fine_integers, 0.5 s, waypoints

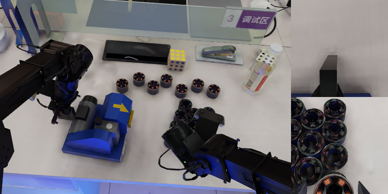R 299 -187 76, 58 -29 -76, -42 -91 2, 55. L 420 211 60, 6 31 -95, 98 -19 0, 14. Camera 3 -2 715, 58 -5 -82, -3 -100 4
29893,-18669,7619,27351,-5936,10051,5537,41958,21110,6048,-22454,-18572,-3622,1413

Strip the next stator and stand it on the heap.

33253,-20300,11663,29075,-1717,9632,5632,41567,19960,5635,-22780,-18615,-2992,0
